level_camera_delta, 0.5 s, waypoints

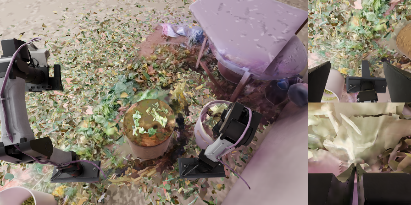R 376 982 349, 13 99 6, 66 -4 -75, 3. L -422 617 422, -3 87 49, 100 1 6, 87. Camera 1218, 1 86 50, 100 -2 0

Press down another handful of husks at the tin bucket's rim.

R487516486495496505499 L500500500
